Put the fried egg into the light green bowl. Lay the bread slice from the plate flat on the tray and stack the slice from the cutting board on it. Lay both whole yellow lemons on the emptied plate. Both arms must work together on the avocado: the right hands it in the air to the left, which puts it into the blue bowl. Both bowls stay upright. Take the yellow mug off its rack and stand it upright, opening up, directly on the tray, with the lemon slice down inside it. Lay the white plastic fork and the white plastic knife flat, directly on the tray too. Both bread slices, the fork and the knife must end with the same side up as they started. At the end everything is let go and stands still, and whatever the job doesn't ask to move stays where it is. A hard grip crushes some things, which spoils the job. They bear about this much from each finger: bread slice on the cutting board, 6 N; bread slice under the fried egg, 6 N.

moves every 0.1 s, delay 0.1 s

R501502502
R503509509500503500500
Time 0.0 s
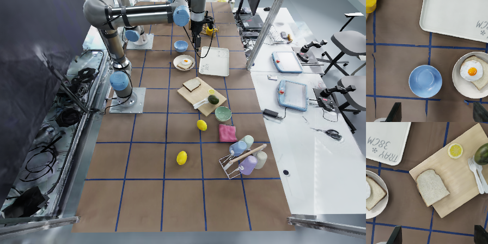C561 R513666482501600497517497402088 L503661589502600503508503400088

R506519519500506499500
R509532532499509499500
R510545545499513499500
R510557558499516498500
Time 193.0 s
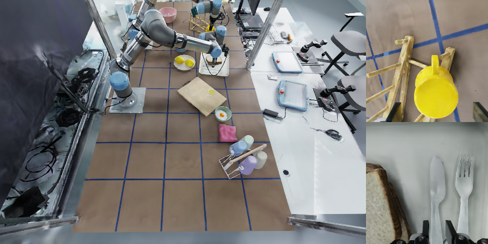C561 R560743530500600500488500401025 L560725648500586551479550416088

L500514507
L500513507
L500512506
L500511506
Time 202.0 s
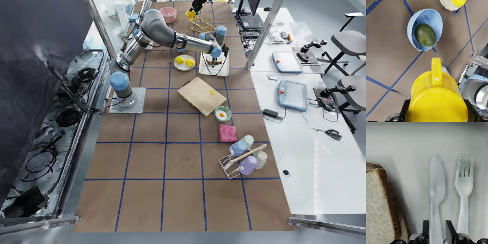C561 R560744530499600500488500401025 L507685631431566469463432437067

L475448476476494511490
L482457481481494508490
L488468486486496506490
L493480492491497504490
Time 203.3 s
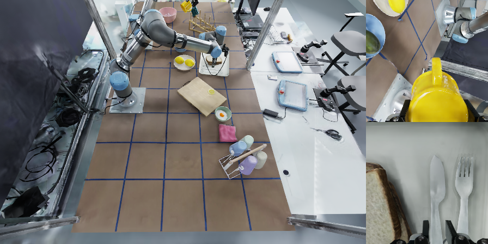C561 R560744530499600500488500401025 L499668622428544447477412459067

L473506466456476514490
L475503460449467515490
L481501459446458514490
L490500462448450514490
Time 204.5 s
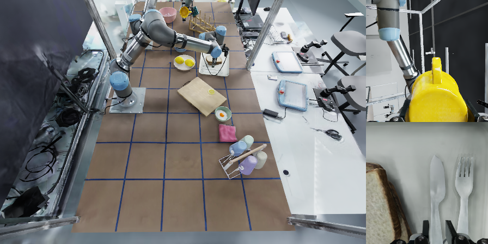C561 R560744530499600500488500401025 L494672604506459409496409541067

L500501499499497501490
hold
hold
hold
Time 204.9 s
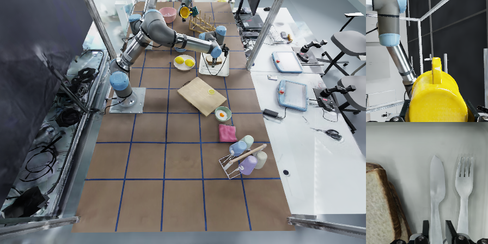C561 R560744530499600500488500401025 L494673604510458410495409542067

R498498504501501499500
R494491515505501499500
R488481532512501497500
R479467552520501496500
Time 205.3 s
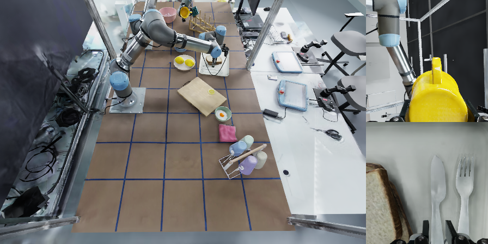C561 R560743531500600502488502401025 L494672604511458410495409542067

R469451571528501495500
R457433587535500495500
R445416598541498495500
R453430578533498496500
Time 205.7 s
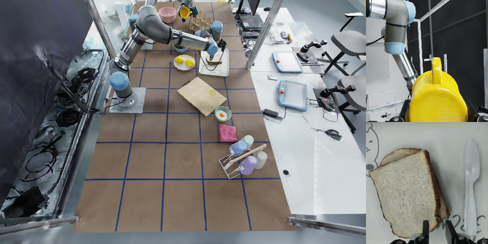C561 R555735543503598518487519403025 L494672604511458410495409542067

R443419580536496497500
R432408579539493497500
R443425562531494498500
R430412563534492498500
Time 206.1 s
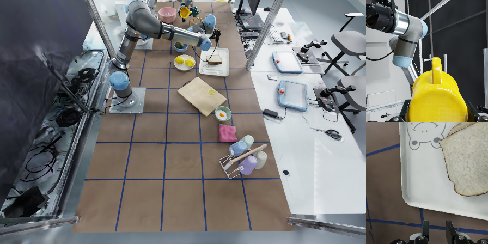C561 R540713566505586551491551415025 L494672604511458410495409542067

R419405559535490499500
R433423545528491499500
R423416542530489499500
R419417535529488500500
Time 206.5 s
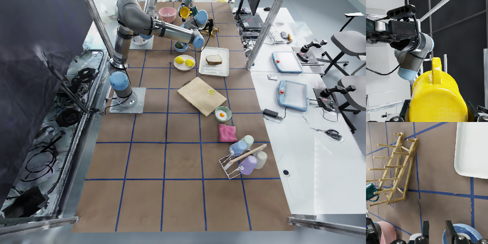C561 R525695579502571571496571430025 L494672604511458410495409542067

R416417530528487500500
R420425523525488500500
R436442515519490500500
R456462509513493500500
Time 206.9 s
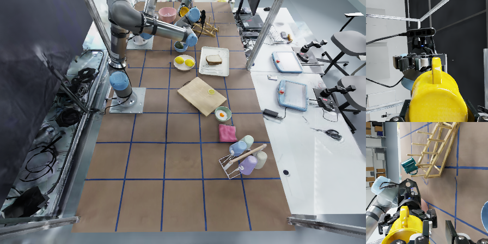C561 R505673587494550586503586450025 L494672604510458410495409542067

R473478505508496500500
R486489502504498500500
R493495501
R496498501
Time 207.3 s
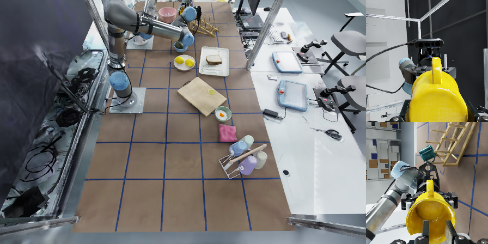C561 R497666589490543590505590458025 L494672604510458410495409542067

R497499501
R498499501
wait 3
R498502505500500500540
R498504509500500500540
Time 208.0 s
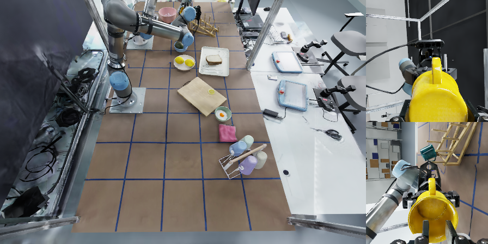C561 R496666589490542590505591458025 L494672604510458410495409542067

R498505513500500500540
R499507515500500500540
R499507515500500500540
R500507514500500500533
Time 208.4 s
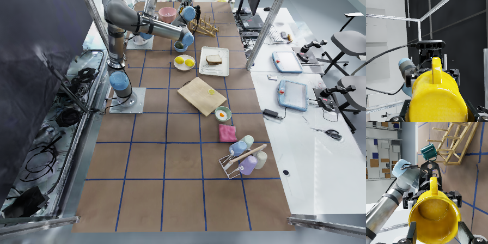C561 R495666591490542590505591458055 L494672604510458410495409542067

R500507513500500500523
R500506511500500501522
R500506510500500501508
R500505509
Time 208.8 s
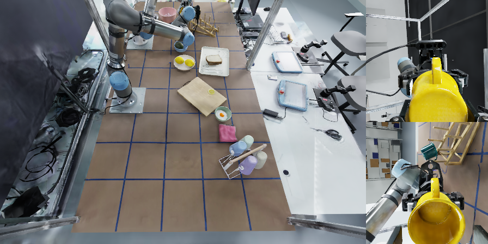C561 R495668594490542590505591458088 L494672604510458410495409542067

R500505509
R500505508
R500505508
R500504507
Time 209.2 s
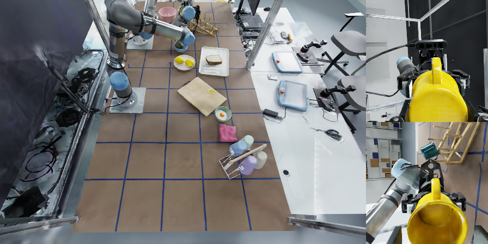C561 R495668596490542590504591458088 L494672604510458410495409542067

R500504506
R500504506
R501504505
R501504505
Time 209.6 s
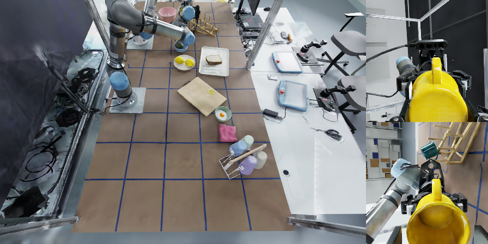C561 R495669598490542590504591458088 L494672604510458410495409542067

R501503504
R501503504
R500503504
R500504504
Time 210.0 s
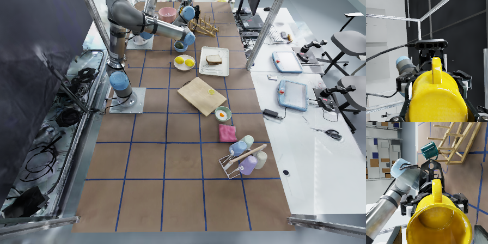C561 R495669599490542590504591458088 L494672604510458410495409542067

R500504504
R500504504
R501504504
R501503505
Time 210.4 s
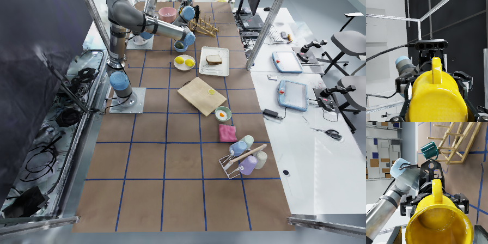C561 R494670600490542590504591458088 L494672604510458410495409542067

R501503504
R501503503
R501502502
R501502501
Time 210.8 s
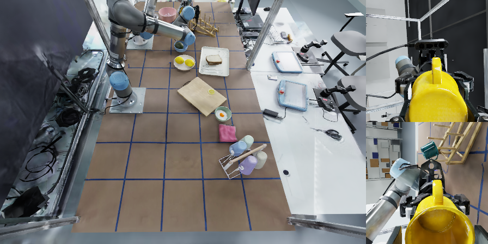C561 R494670601490542590504591458088 L494672604510458410495409542067

R501502501
R501502501
R501502501
R500502501
hold
R500501500500500500460
R500500500500500500460
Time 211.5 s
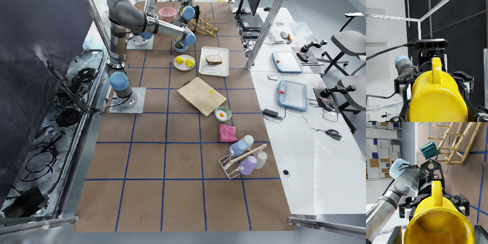C561 R495671601490542590504591458088 L494672604510458410495409542067

R500500499500500500460
hold
R500500499500500500460
R500500498500500500460
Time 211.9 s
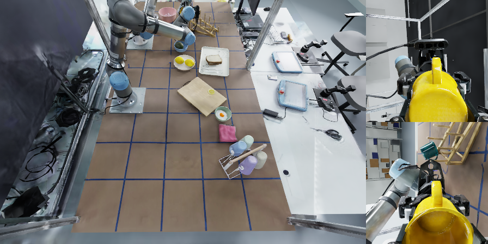C561 R495671601490542590504591458074 L494673604511458410495409542067

R500500499500500500460 L500501501500500500518
L500501501500500500518
L500503506500500500518
L499505509500500500518
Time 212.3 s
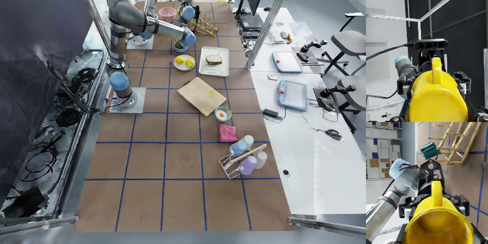C561 R495671601490542590504591458073 L494673604511458410495409542067

L499506513500500500518
L499506514500500500505
L499506514
L499506513
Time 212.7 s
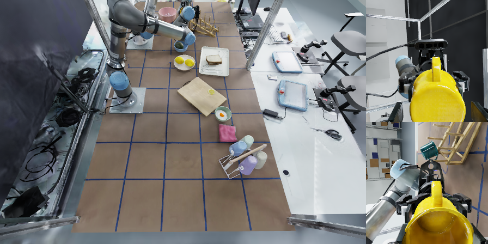C561 R495671601490542590504591458073 L494674606511458410495409542084

L499506512
L499505511
L499505510
L499504509
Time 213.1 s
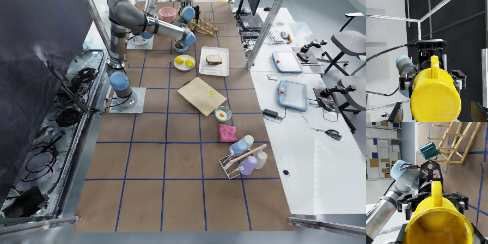C561 R495671601490542590504591458073 L494675609511458410495409542084

L499504508
L499503507
L499503507
L500503506
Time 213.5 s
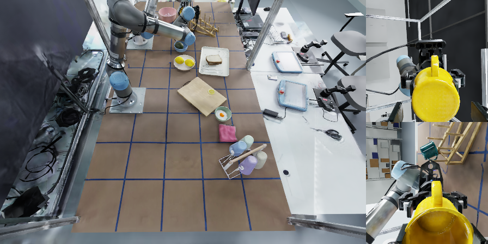C561 R495671601490542590504591458073 L493676611511458410495409542084

L500503506
L500502505
L500502505
L500502505
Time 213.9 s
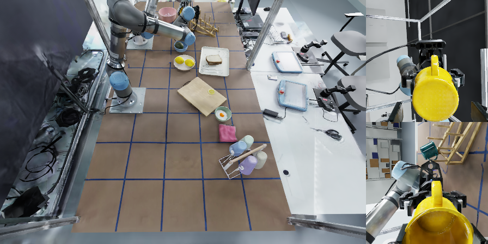C561 R495671601490542590504591458073 L493676612511458410495409542084

L500502505
L499502505
L499502504
L499502504
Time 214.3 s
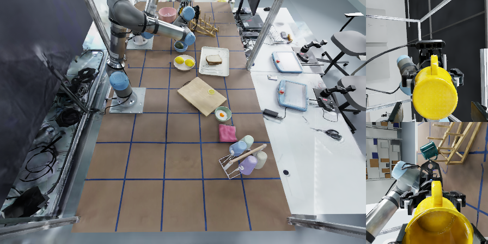C561 R495671601490542590504591458073 L493677613511458410495409542084

L500502504
L500502504
L500502504
L500502503
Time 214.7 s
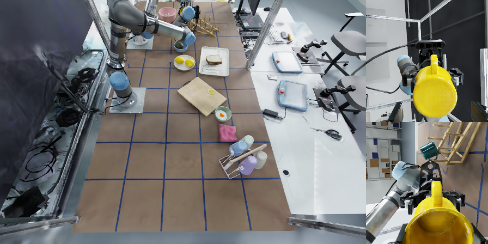C561 R495671601490542590504591458073 L493677614511458410495409542084

L500501503
L500501502
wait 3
R504503501499500500490
R515510503496502501490
R531521506491505503490
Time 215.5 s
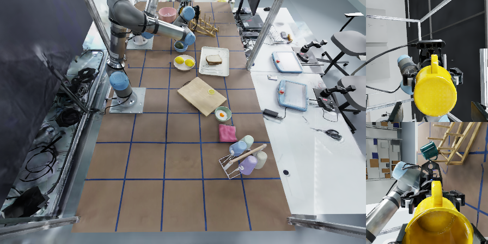C561 R495671601490542590504591458073 L493678615511458410495409542084

R549535510485508505490
R566549511479511506490
R579563510473514508490
R588576506468515508490
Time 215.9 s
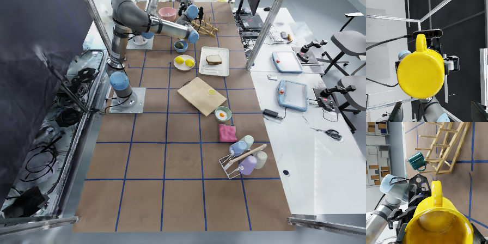C561 R505678603494551586499586448073 L493678615511458410495409542084

R591586499464516509490
R590593491460516509490
R584596481457515508490
R576595471456514508490
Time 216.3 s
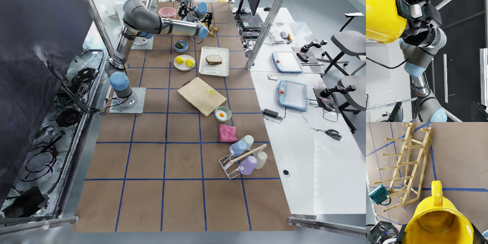C561 R527697604500574568485567427073 L493678615511458410495409542084

R566590463455513506490
R555583456456511505490
R544573453459509504490
R534562452462506504490
